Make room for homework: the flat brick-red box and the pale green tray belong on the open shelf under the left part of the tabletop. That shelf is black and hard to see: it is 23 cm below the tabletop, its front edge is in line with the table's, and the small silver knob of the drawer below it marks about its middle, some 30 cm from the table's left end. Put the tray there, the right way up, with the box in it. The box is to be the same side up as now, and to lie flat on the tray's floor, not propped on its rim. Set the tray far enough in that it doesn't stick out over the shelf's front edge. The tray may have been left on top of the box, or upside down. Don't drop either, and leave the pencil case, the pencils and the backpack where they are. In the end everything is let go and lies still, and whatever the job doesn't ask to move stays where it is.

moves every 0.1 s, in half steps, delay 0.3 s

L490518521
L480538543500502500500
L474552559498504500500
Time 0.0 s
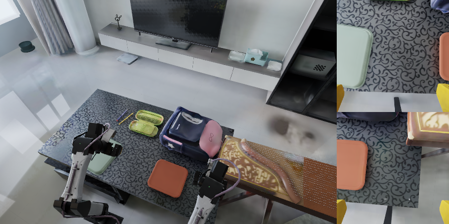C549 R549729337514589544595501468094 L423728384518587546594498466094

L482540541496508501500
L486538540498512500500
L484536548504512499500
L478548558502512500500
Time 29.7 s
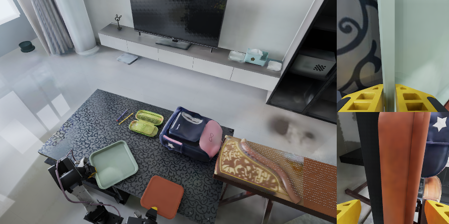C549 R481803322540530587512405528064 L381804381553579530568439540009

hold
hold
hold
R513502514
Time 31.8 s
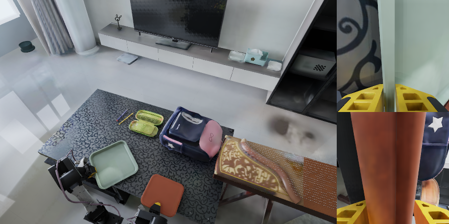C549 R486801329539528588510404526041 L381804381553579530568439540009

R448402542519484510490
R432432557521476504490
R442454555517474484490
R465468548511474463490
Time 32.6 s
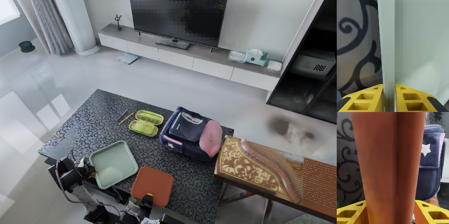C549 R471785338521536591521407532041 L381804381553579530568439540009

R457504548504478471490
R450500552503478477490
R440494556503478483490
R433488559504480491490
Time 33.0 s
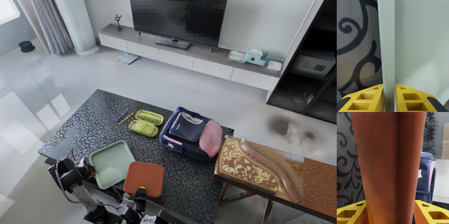C549 R462784347508532594509405531041 L381804381553579530568439540009

R427484560505478497490
R427486560506478501490
R429488560506478501490
R427488560506478501490
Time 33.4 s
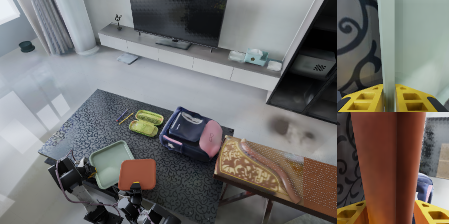C549 R453786355496533594497406533041 L381804381553579530568439540009

R425488561507478503490
R425486561505478505490
R423484561505478505490
R421482564506478507490
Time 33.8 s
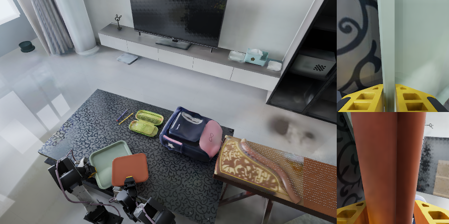C549 R442787363483534593491406532041 L381804381553579530568439540009

R425484561505478505490
R425488561503476505490
R427490558503478505490
R430488556503480505490
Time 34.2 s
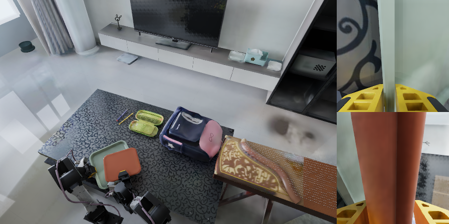C549 R430787372469533589487406531041 L381804381553579530568439540009

R442500545499484504490
R455508536497488503490
R465512530495494503490
R478512523495498503490
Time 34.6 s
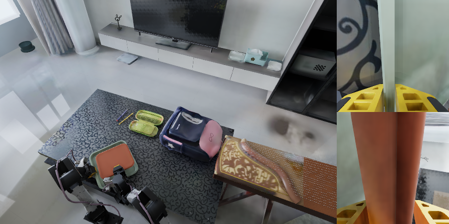C549 R420788380458535584482406530041 L381804381553579530568439540009

R486506519497502503490
R492500518499506504490
R492500518499508504490
R493502516499508504490
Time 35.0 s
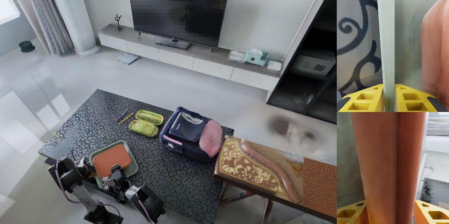C549 R416793382453541578476409534041 L381804381553579530568439540009

R493502516497508505490
R495508513497508503490
R495508513497508505490
R496508511497508505490
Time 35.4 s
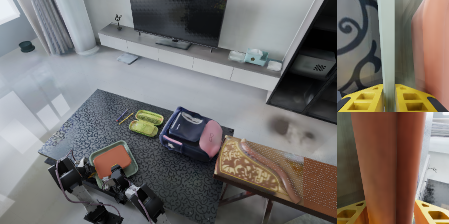C549 R416795383454544577475410536041 L381804381553579530568439540009

R496508511497508505490
R496508509499508504490
R498508509499508504490
R498510509499508504490
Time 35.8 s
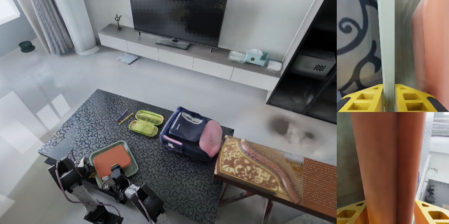C549 R415795384454544577475410537041 L381804381553579530568439540009

R499508506498506502490
R501506504
R500504502
R502504502
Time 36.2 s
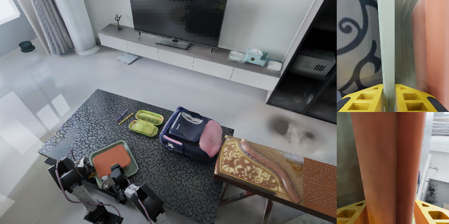C549 R415795384454544577477410537041 L381804381553579530568439540009

R502504502
R504504501
R504504501
R504502501
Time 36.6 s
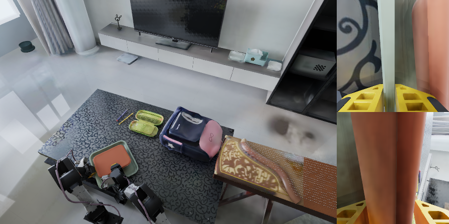C549 R414795385454544577478410538041 L381804381553579530568439540009

R504504501
R504502499
R502502500
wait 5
R502500500500500500514
R502496500500500500512
R500498498486500491519
R495496497472498485508
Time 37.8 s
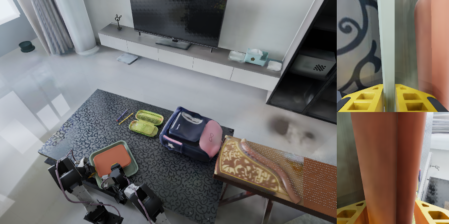C549 R415795385455544578478410538041 L381804381554579530568439540009

R499496488466498485507
R504494479467496489500
R509480467475496497500
R515470454480496500500
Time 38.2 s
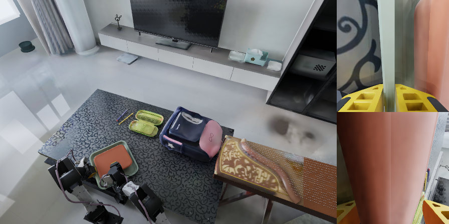C549 R415797385462556574470417547060 L381804381554579530568439539009

R522456442487494505500 L499500504
R529448435491494508500 L499500504
R546450435493494508500 L498500502
R555452439493494508500
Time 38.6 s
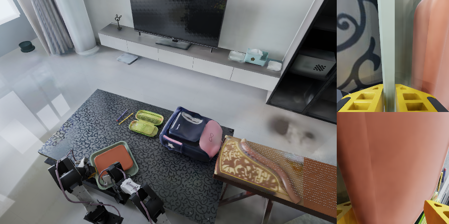C549 R419797382468567567465426557062 L381804380554579529569439539009

R547442453496494511500
R547430459501494514500
R556428464501496514500
R560436465501494512500
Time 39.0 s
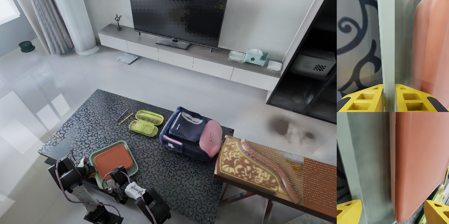C549 R428794373470570564462429560062 L381804381554579530568439540009

R560438465501494512500 L500488500502500498491
R556444464500492510500 L500480500503500495491
R547450463500492508500 L500474502505502493491
R536456468500492510500 L501468504507502492491
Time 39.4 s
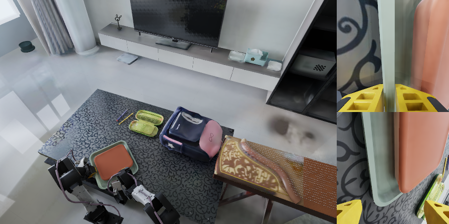C549 R438786368469570565465428560062 L381804381554579530568439540009

R519466475500492510500 L503460503508502490491
R506478482500492508500 L505454505510500490491
R499484486500492508500 L506452509514500489491
R497486486500492508500 L505450513516500490491
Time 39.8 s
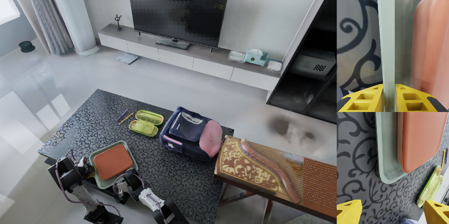C549 R447781365469569565465428560062 L381803381554579528568439540009

R497484486498494509500 L505446515518500490491
R496482489500494510500 L504442520520500490491
R496482493500496508500 L505440522522500489491
R497488495499496506500 L505438523524498489491
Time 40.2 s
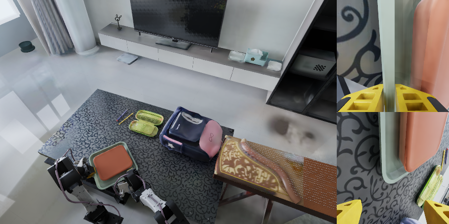C549 R447781364469569565464428560062 L381801379555579525567440542009

R498494498 L507440525527498490491
L507444525527498490491
L509446525527498490491
L509448525524498489491
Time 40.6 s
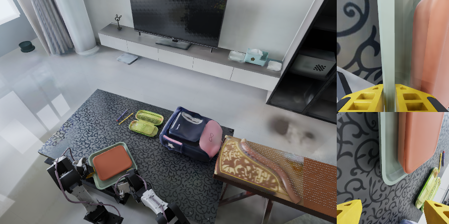C549 R447779363465568564466427559062 L380800378556580524567440543009

L509448525524498489491
L509448525524498489491
L508454527525498491491
L510464527522498489491
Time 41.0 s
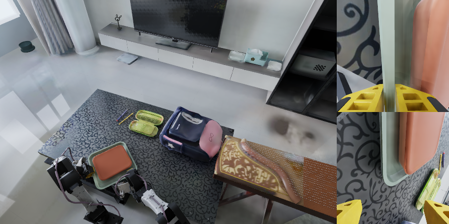C549 R447779362464569563466427559062 L380799378556580524567440543009

L512476520516498488491
L513486514510498488491
L510490510506498491491
L506494507505498493491
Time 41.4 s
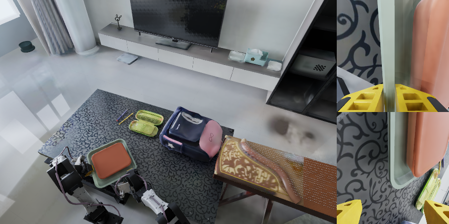C549 R447779363464569563466427559062 L380794380556578529568437538009

L501498506
hold
hold
L502504498
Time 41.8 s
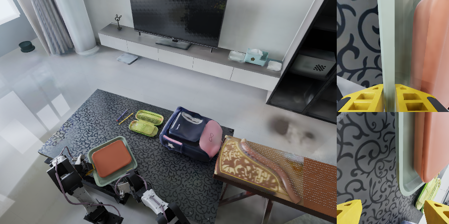C549 R447778363464569563466427559062 L381793381559574533565433536009

L502506498
L502506498
L502506498
L502504498
L502504498
L502504498
L502504498
L502504498
L500504498
L500504498
L482504481495494503491
L462504465491488506491
L442504449491484506491
L432504441493482508491
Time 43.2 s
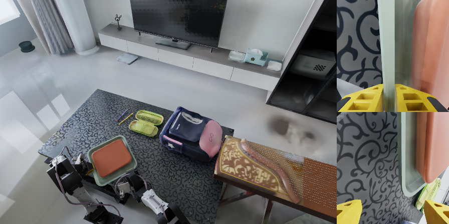C549 R447778363464569563466427559062 L381792382559573533564432536009

L435502444498486509491
L435502444500488508491
L435502444500490508491
L431504443500488508491
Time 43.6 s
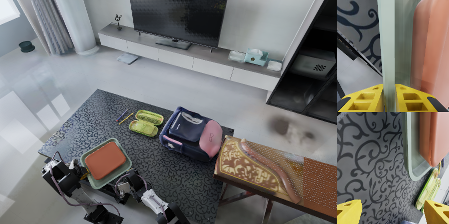C549 R447778363464569563466427559062 L372793374555575537559434547009

L453504461499494506491
L455504460499496506491
L450504455499494504491
L437504444499488504491
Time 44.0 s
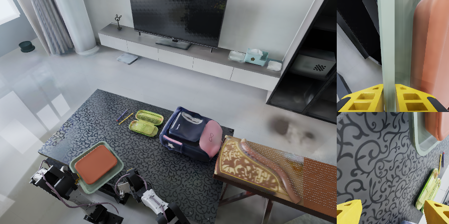C549 R447778363464569563466427559062 L361793365549576542554435554009

L452506457499492506491
L454506457497494505491
L451504453497494503491
L439506443498490502491
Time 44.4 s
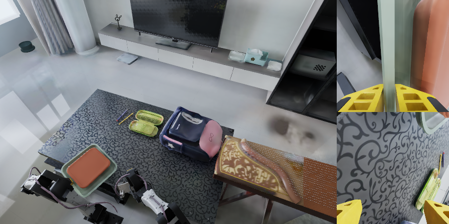C549 R447778363464568563466427559062 L353793358545576547549435558009

L454506457497494505491
L458506456497494505491
L455504452497492503491
L441506443497488503491
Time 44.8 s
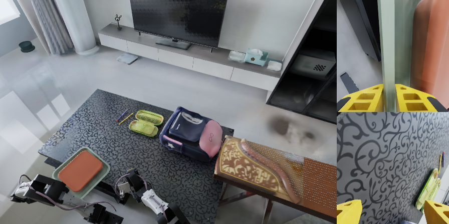C549 R447778363464568563466427559062 L344793350541576550545435562009

L456506454497492503491
L458506454497492503491
L457504452496492501491
L441506445496488501491
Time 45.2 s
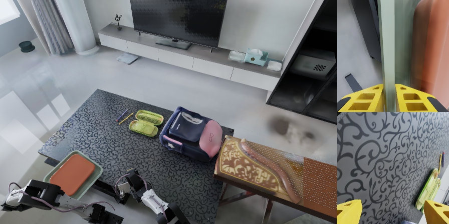C549 R447778363464568563466427559062 L335793343536576554540436565009

L458506454495492503491
L458508454494492501491
L455508452496492501491
L441510445496488501491
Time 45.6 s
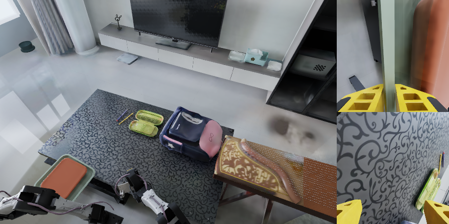C549 R447778363464568563466427559062 L327793336531577556535436568009

L454536448496488501491
L469560462496492501491
L486562481
L494572491
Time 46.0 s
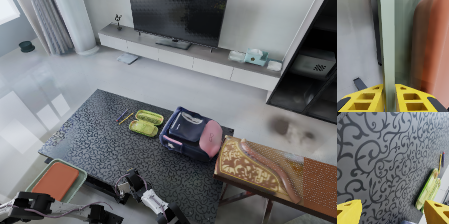C549 R447778363464568563466427559062 L318794328526577558530436571009

L501578494
L505590495
L520568498496502493491
L524570499498500490491
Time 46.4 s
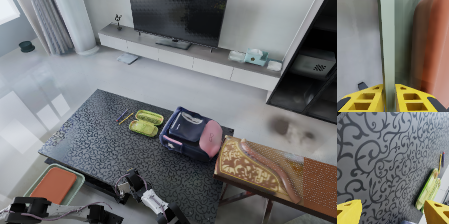C549 R447778363464568563466427559062 L314804325523578558529437572009

L520576498496500493491
L516592499499500494491
L527572500498500488491
L532570507498500488491
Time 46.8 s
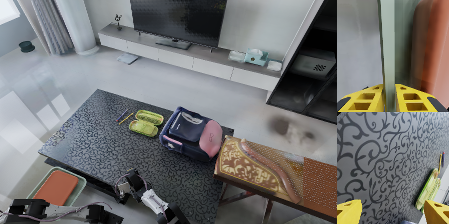C549 R447778363464568563466427559062 L313815325522578558530438572009

L528572515498500492491
L525580519498500492491
L540582534499500488491
L548578551499500488491
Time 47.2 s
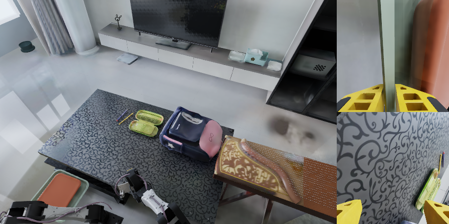C549 R447778363464568563466427559062 L313827325522579558530438573009

L548568563500502490491
L551556577500502490491
L554550581501500487491
L556546582501498487491
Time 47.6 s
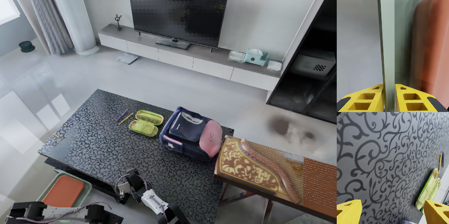C549 R447778363464568563466427559062 L315839328521579557530439573009

L557538584501496487491
L561530587501496485491
L561524587501496485491
L560518590499496488491
